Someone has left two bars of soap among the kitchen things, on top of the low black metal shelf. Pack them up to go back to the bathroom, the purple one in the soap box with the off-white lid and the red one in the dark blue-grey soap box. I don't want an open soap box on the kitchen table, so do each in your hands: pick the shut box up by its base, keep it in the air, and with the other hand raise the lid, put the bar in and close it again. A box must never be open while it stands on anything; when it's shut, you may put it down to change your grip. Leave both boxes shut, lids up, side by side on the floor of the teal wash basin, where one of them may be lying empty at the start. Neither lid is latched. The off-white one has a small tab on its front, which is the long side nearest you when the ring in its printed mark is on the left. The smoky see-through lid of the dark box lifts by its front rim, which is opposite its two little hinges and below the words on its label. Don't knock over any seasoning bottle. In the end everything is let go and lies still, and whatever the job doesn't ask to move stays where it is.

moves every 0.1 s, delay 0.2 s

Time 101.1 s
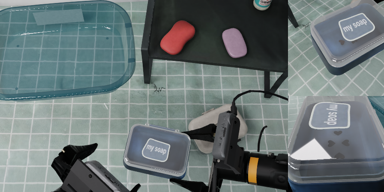C567 R517685295412541524526499597088 L487671287554561558572502431099

R501498493 L507509498502501500500
R499499494 L508510497
R499499495 L509511496
R499499495 L509511496501501500500
R499499494 L507510497
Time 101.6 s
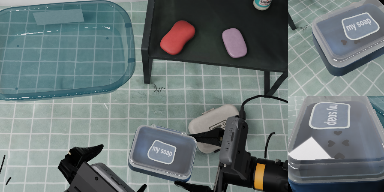C567 R519685293412540526528500596088 L490672286554559559573501432099

R499499496 L504508497
R500499497 L502506498
L502505498
L502506498
L501506498
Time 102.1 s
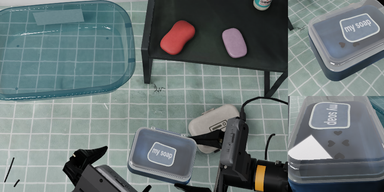C567 R519684292411539525527501596088 L492673286555559560574500432099

L501504498
L501502499
hold
hold
hold
